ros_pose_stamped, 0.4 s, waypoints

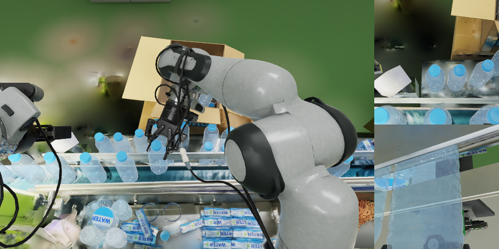R 395 64 264, -76 40 -51, -47 -88 1, 58. L 349 296 507, 50 0 -87, -1 -100 0, 89. Camera 49 -30 1068, 49 -1 -87, -1 -100 0
right_pose: {position: {x: 0.3945, y: 0.0642, z: 0.2643}, orientation: {x: -0.842, y: 0.214, z: 0.480, w: 0.117}}
right_gripper: {position: 0.0584}
left_pose: {position: {x: 0.3486, y: 0.2963, z: 0.5066}, orientation: {x: -0.966, y: 0.003, z: -0.257, w: 0.000}}
left_gripper: {position: 0.0890}

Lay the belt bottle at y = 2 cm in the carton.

right_pose: {position: {x: 0.3973, y: 0.0592, z: 0.3340}, orientation: {x: -0.841, y: 0.222, z: 0.482, w: 0.109}}
right_gripper: {position: 0.0188}
